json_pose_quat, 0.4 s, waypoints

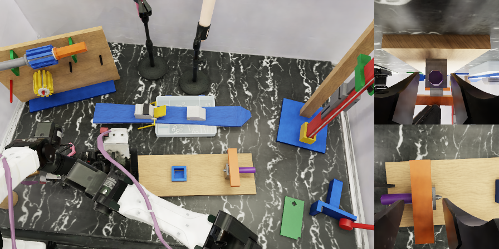R 262 151 108, 70 10 -70, 10 -99 -3, 52. L 252 217 54, 5 -50 -87, 99 11 0, 41. Camera 57 -41 893, 41 3 -91, 10 -100 1
{"right": {"position": [0.262, 0.151, 0.108], "rotation": [0.035, -0.922, -0.041, -0.384], "gripper": 0.052}, "left": {"position": [0.252, 0.217, 0.054], "rotation": [0.193, 0.645, 0.719, -0.172], "gripper": 0.041}}

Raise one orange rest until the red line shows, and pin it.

{"right": {"position": [0.263, 0.153, 0.093], "rotation": [0.029, -0.924, -0.053, -0.377]}, "left": {"position": [0.254, 0.215, 0.051], "rotation": [0.192, 0.641, 0.723, -0.173], "gripper": 0.042}}
